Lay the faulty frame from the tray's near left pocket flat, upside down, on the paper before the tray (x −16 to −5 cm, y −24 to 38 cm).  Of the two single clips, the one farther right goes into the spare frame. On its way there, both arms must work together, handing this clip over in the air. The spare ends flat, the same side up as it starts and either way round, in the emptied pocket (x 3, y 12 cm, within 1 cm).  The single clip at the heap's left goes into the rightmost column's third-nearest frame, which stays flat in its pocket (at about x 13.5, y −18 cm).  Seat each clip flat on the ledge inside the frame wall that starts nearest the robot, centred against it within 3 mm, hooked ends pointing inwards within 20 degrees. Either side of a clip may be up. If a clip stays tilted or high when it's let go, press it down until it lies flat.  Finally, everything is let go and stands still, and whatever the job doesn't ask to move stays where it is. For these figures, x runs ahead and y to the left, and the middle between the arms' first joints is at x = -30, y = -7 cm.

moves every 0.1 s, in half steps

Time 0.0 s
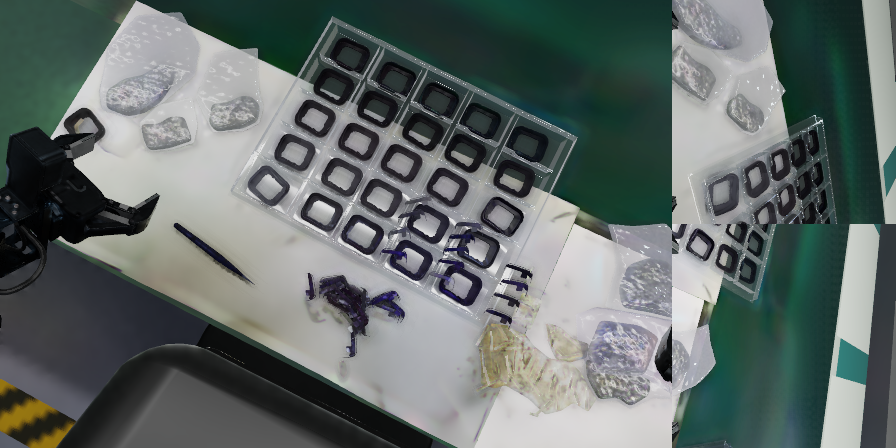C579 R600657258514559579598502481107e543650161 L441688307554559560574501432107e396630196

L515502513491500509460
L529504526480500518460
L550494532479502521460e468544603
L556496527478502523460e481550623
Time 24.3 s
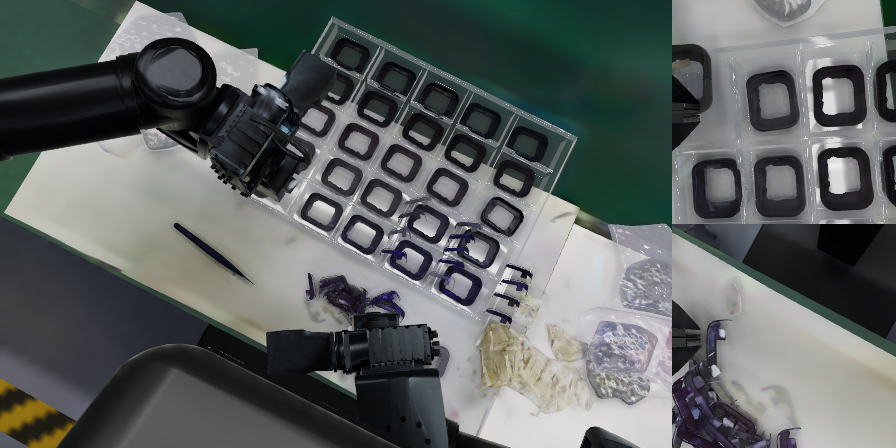C579 R515714250499600500497500600002e573644202 L482703303500600499584500445003e407628289

L514504496
L511504495500496500497e505492511
L510506498e503488512
L506504499
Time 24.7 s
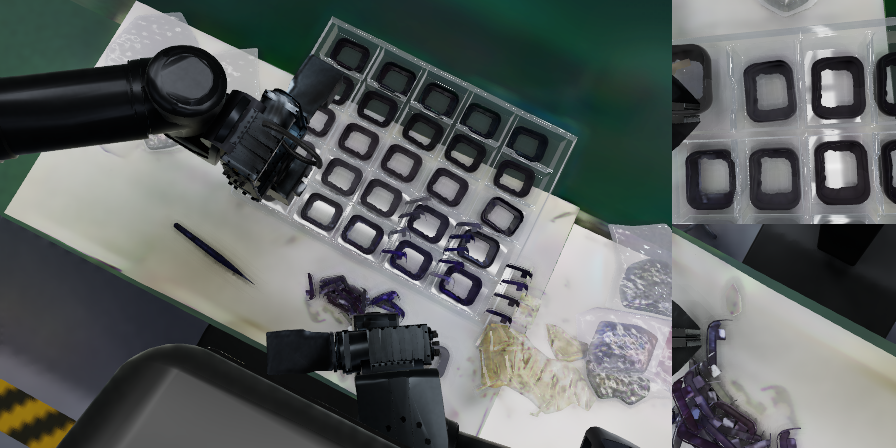C579 R515714250499600500497500600002e573644202 L484704302500600499585500447003e409628290

L508504499500498500497
L508502499
hold
hold
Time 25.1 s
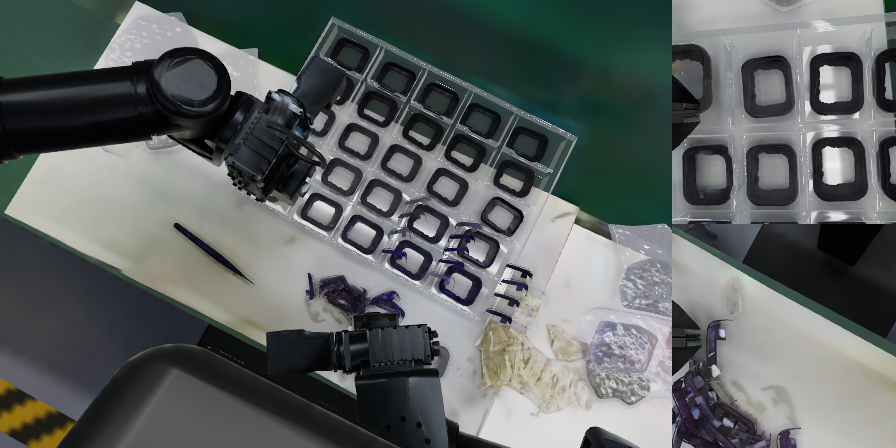C579 R515714250499600500497500600002e573644202 L485704302500600499585499448003e409628290

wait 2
R492500497 L501514502
R485498496 L501528502500504500497
R474498496 L500530500
R471498500500496500500 L499524498
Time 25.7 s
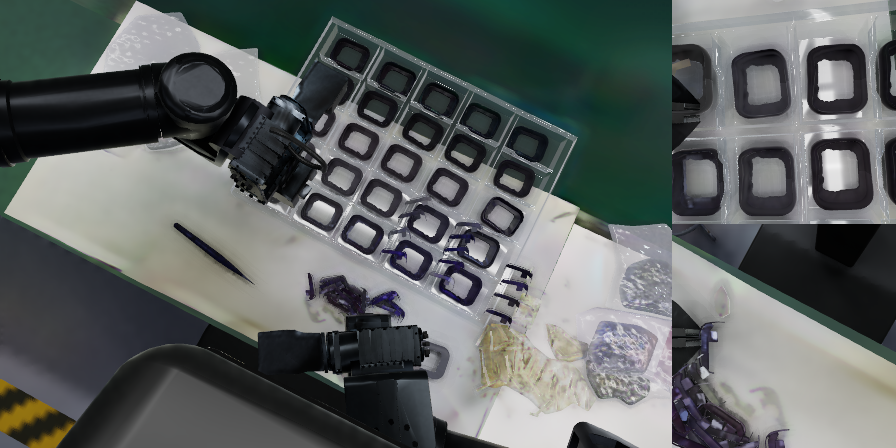C579 R512714250500600500497500600002e571645204 L485709303500600499585500447003e411629290

R470498501500492500500 L500518500
R472498502500488500500 L499518498
R474496501500486500500 L499510498
R477494502500488500500 L500504496e501492508
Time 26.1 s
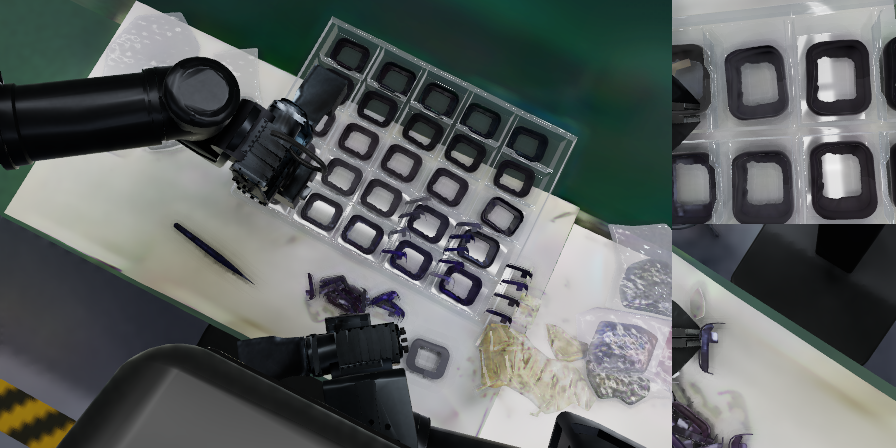C579 R507714249500600499489501599002e569645206 L485712303500600499585500447003e412630290

R478482505503490501540 L501502497500502500514e501490511
R484474507503490501540 L499502498500502500507
R485474507502492499533
R488478508502494499515e501488530
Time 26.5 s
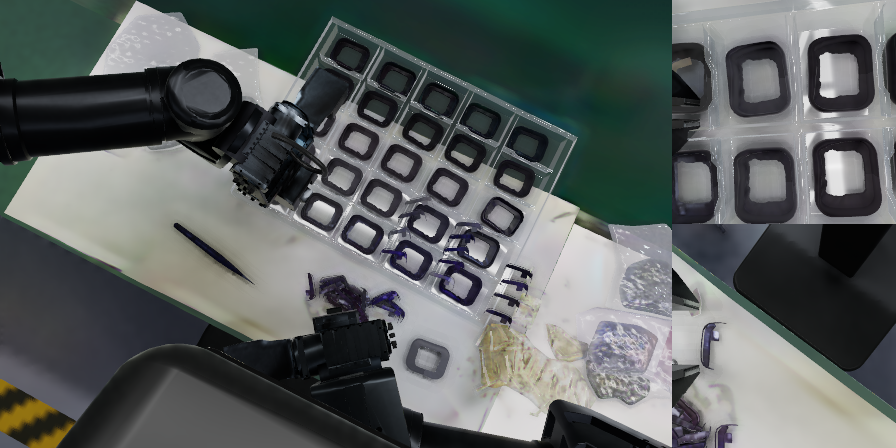C579 R504711250500600499483501599044e568644210 L485712302500600499584500446010e412629291

R485488505501494502506e500490529
R486492508503494501500
R486494504
R486496502500496500500
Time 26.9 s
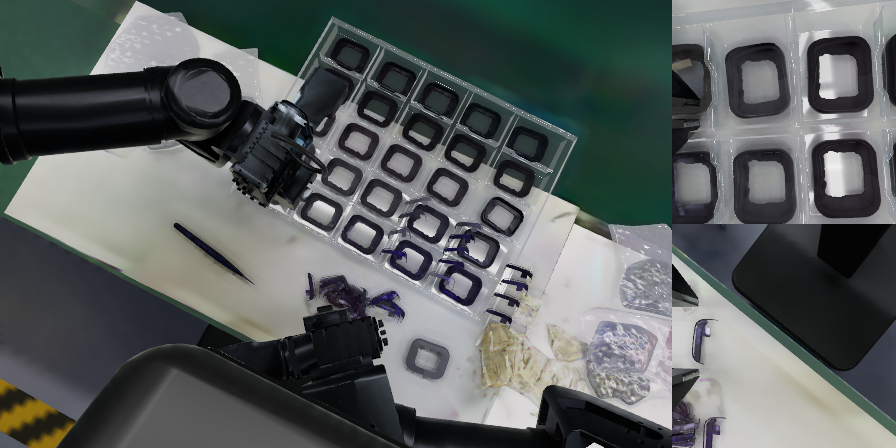C579 R501710250500600500480500598047e567643213 L485712302500600499584500446010e412629291

R488498503500496500500
R486498504500496500500
R490498502
R494496501e500494513
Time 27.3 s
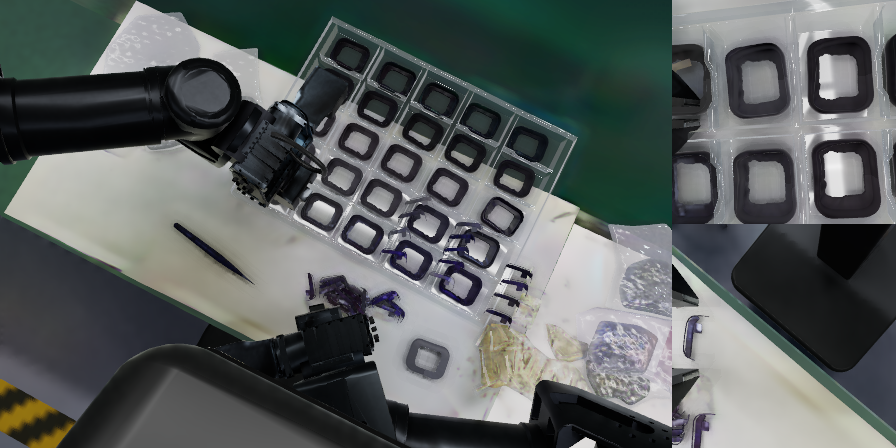C579 R500710251500600499479501598047e566644214 L485712302500600499584500446010e412629291

R497496499e503494512 Le501492506
R497494503 Le501492506
R497496503
R496496502
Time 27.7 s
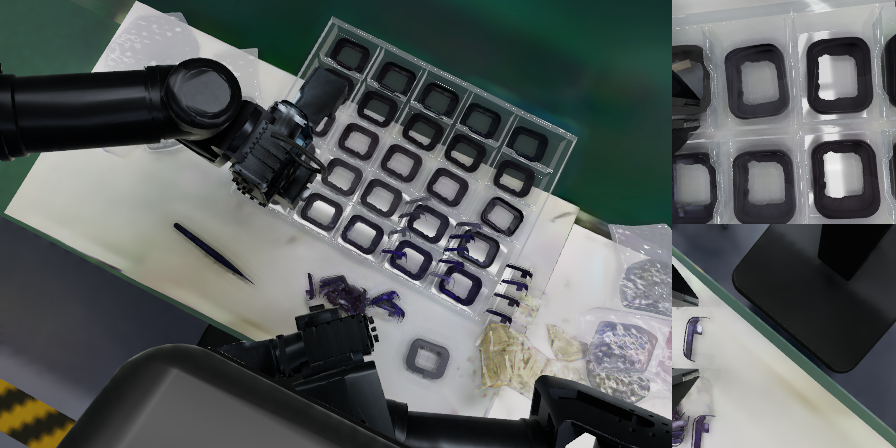C579 R500710251500600499478501598047e566643215 L485712303500600499584500446010e412628292

R496498502
hold
hold
hold
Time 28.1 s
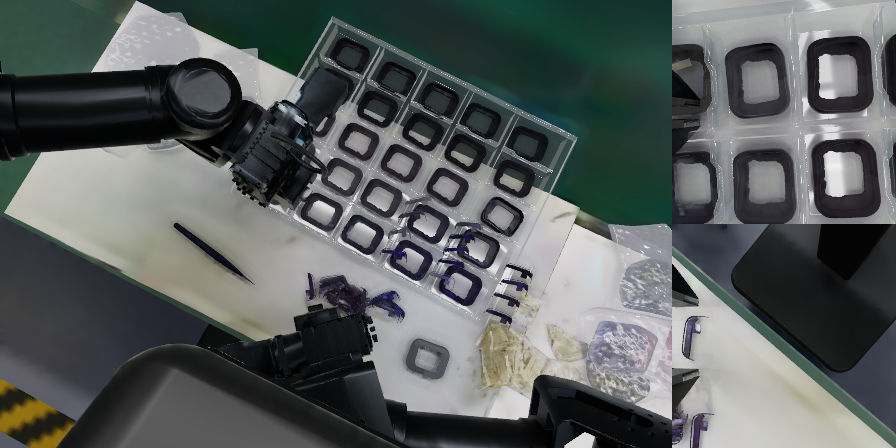C579 R499710251500600499478501598047e566643216 L485712302500600499584500446010e412628292

R498508501500502500500
R496514500500506500500
R496516495500508500500
R496514495
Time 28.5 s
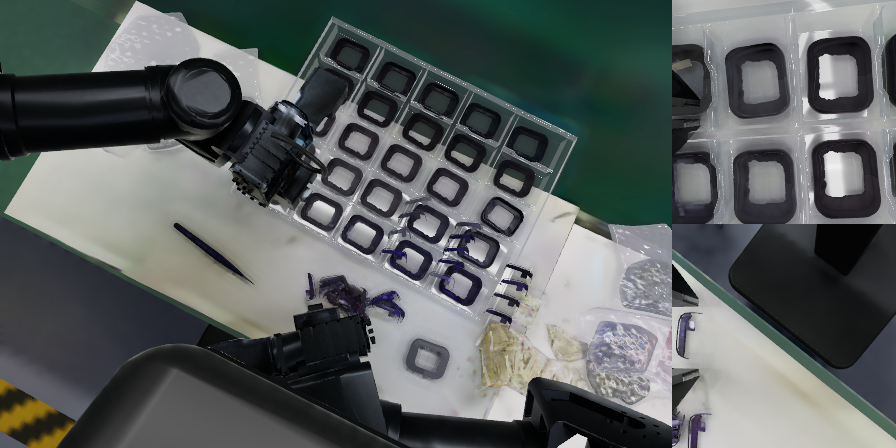C579 R499712251500600500482500598047e565644215 L485712302500600499584500446010e412628292

R497514497
R499514498498504501500
R498510496
R498508496
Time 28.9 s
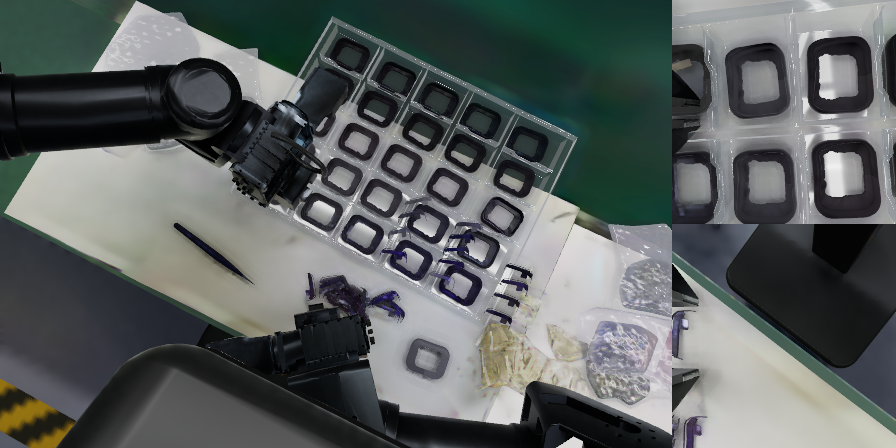C579 R499714251500600500483500599047e564645214 L485712302500600499584500446010e412628292

R498510496
R501510497
R500506496
R500504496
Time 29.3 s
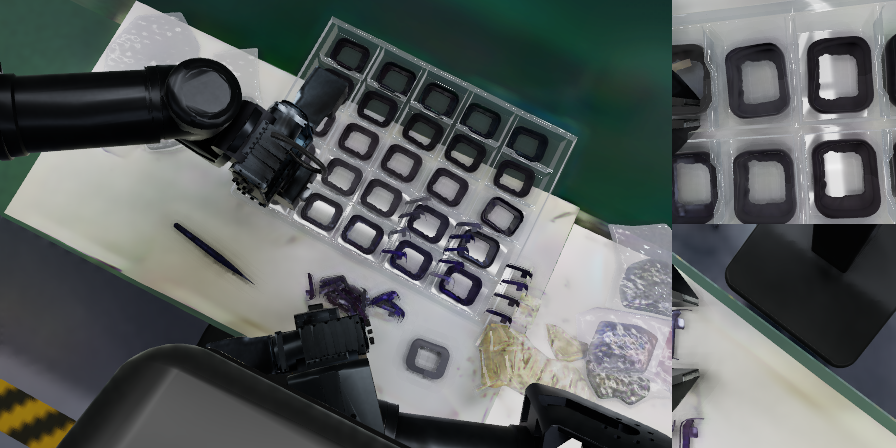C579 R499715251500600500483500599047e564645213 L485712302500600499584500446010e412628292

R501504497
R501504497
R501504497
R501502497
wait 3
R500502500
R500504500
R500502500502500499486
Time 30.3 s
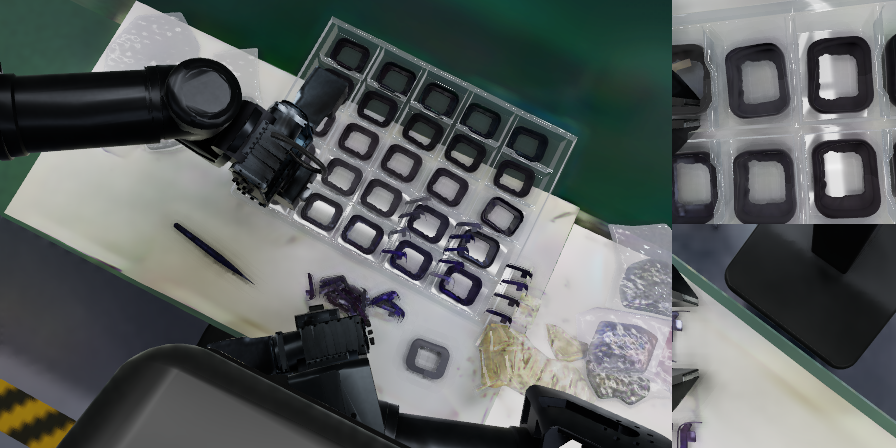C579 R499715251500600500484500599045e564645213 L485712302500600499584500446010e412628292

R500500500500500500486
R499502498500500500491
hold
hold
hold
R499502498500500500506
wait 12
R501486497 L500480500
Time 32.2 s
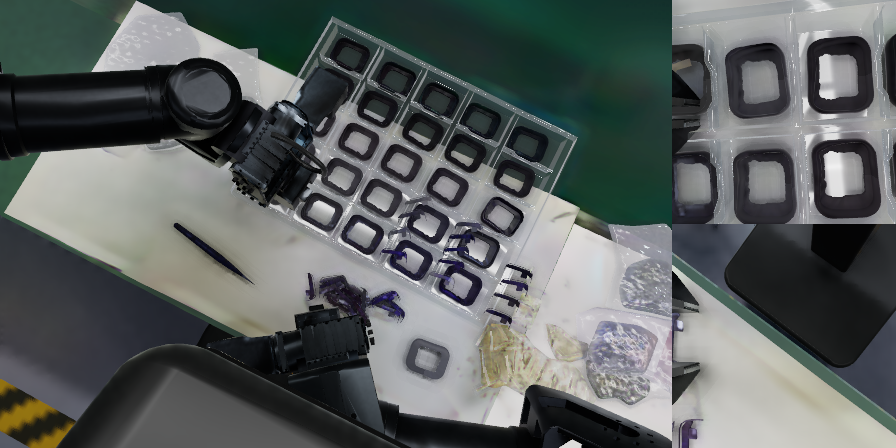C579 R499715251500600500484500599038e564645213 L485711302500600499584500446010e411627292

R499468498 L500460500
R499462507493506514500 L502456504507508492510
R500466515487512526500 L502462504518514485510
R505466522486518526500 L496468495520520482507
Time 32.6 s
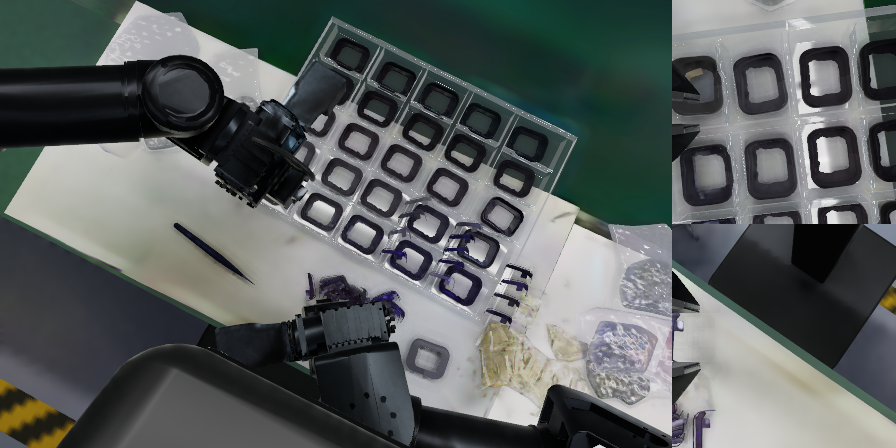C579 R498708251488599492489506599038e567644211 L485703303507600507580498440019e405624292

R499466518484518527500 L494472487521522479500
R498466519485518529500 L491474484522522481500
R498466521485518529500 L490474478522522481500
R497466521483518530500 L489476476521522479500
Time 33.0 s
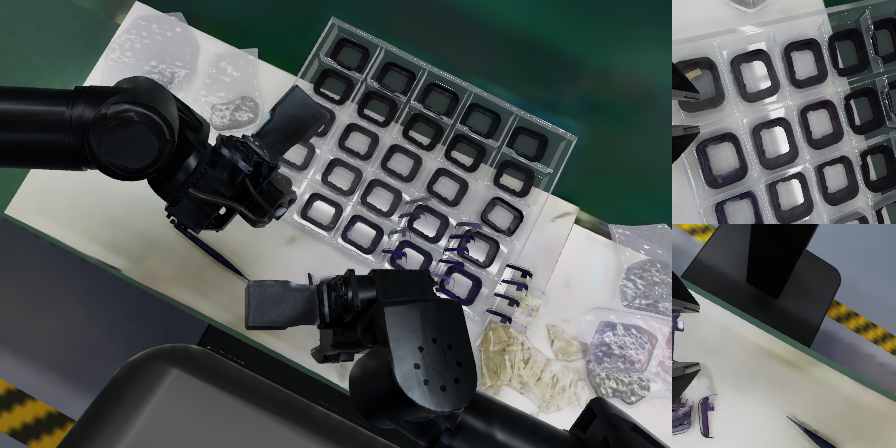C579 R497702254466592482498518598038e570644206 L484698300524595521569498427020e394619288

R493468523485518529500 L485478472521522479500
R494472525484518527500 L481480469522520481500
R493472523482518528500 L480482461520522482500
R491472524482518528500 L481484458520522482500
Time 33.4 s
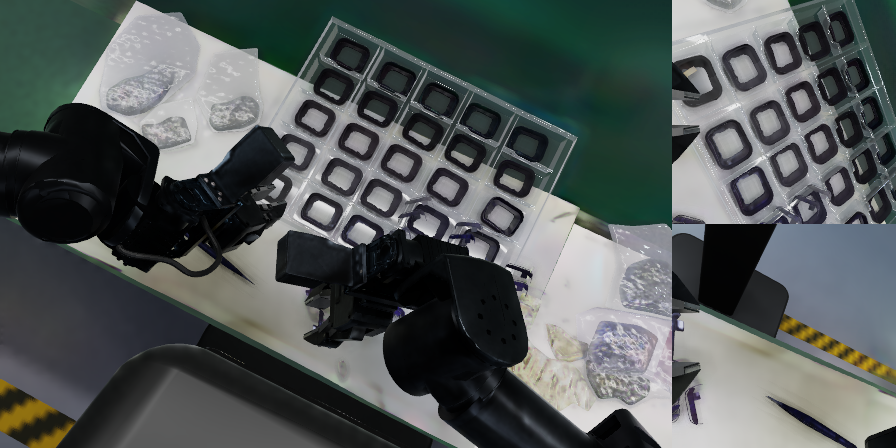C579 R495695258445580476504531595038e569646204 L482693295543584532556503417020e383612282

R488472523485518529500 L478486457520522482500
R486474522485518529500 L477490454519522483500
R485476520482516528500e487506500 L475492454519522483500
R485476520482516528500e486506502 L477492454519522483500
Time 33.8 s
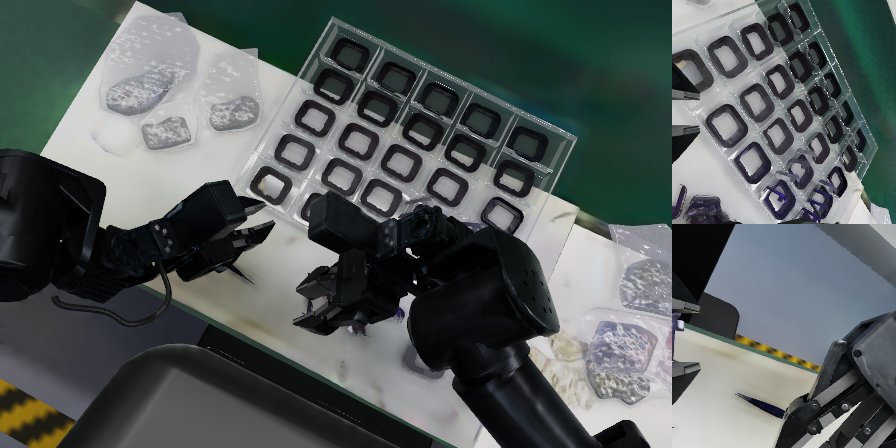C579 R492690262427563474507545589038e565648202 L479689288561570537543510410020e375604277

R487478526484518527500 L475494454519520483500
R484478523482518528500 L477496455519520483500
R481480517482516528500 L476500456519520485500
R481482515483516530500 L479500459521520484500
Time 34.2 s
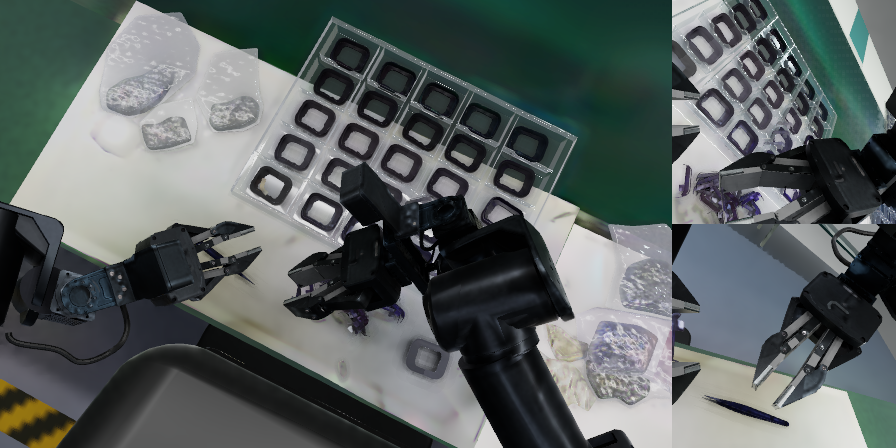C579 R488685267411540477506559581038e560650201 L476685279578551536529522407020e371600273

R480484514483516530500 L480500461520522482500
R480486514482518528500e483506497 L482502464520520482500
R477486513480518529500e485504496 L485502467521520484500
R483492510482516528500 L490500469520522482500
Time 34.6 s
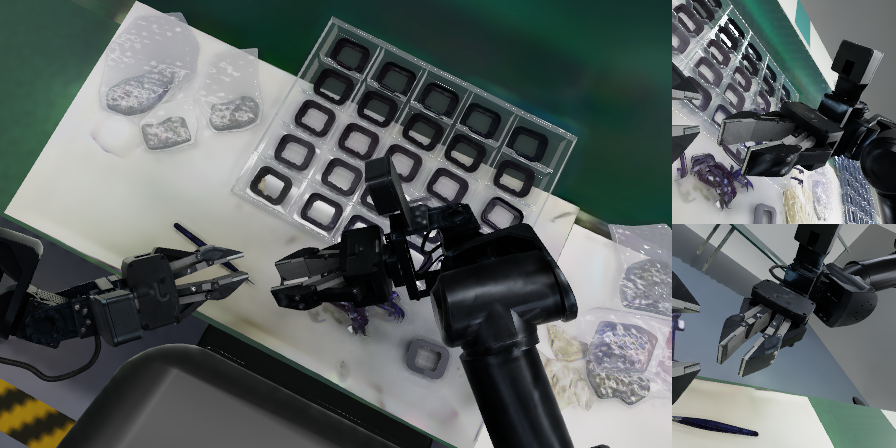C579 R484682269403521484503569573038e556651200 L474684273589535530519532407020e371602272

R479494507482516528500 L493500475520520482500
R486498504490510516500 L496504486513510490500
R486498502490508516500 L499502487513512490500
R484494503488512521500e492502493 L503496483517518484500
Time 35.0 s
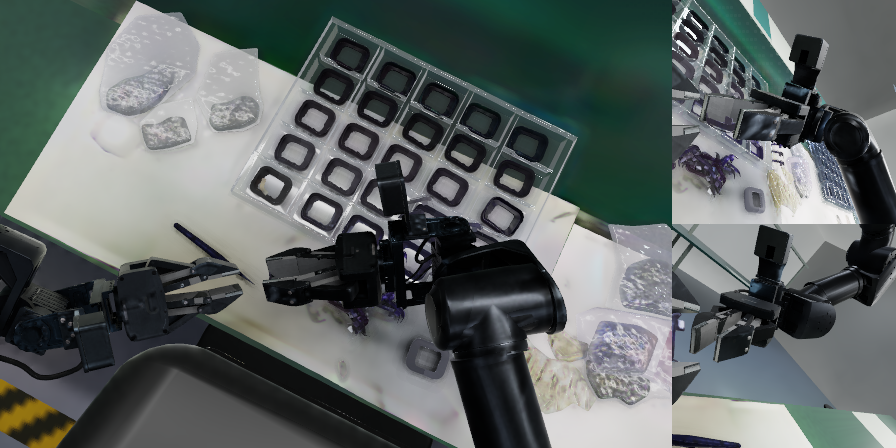C579 R481680270400504491497575566038e551653198 L473683269595522522511542410020e372606271

R487498500490510516500e502500495 L501502493513510490500e504522489
R498506496 L505500498515510489500e506524489
L507498490515514484500
L505502498514512487500
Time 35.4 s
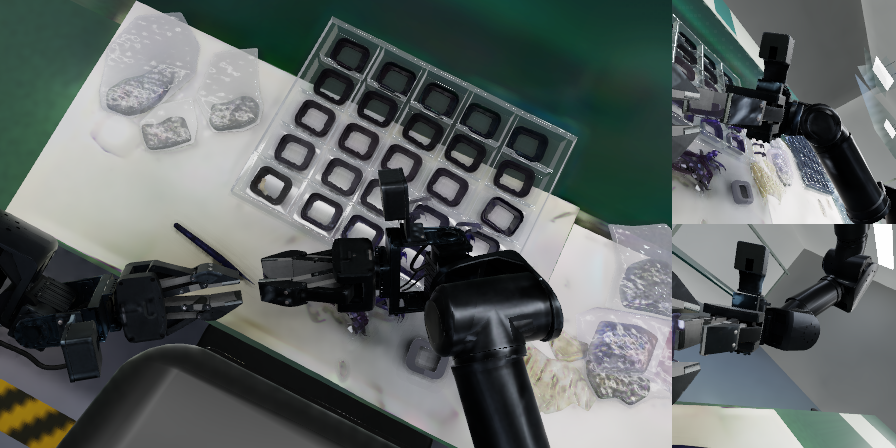C579 R480681270400500494496577563038e552653197 L474683267598511515507550414020e373611270

Re517496508 L509502500515512489500
Re521494508 L512498501516512486500
L512498503516512486500
L509500505509506491500
